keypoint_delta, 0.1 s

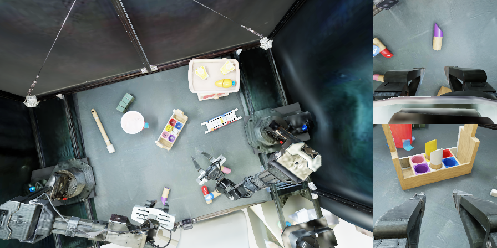R 44 899 -49, -66 31 68, 72 0 70, 29. L -100 833 -234, 11 98 14, -98 8 20, 30. Camera 1002, 0 100 9, 100 0 0

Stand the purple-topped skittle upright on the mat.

R500500500497500497503500503 L497571472505498509494501504
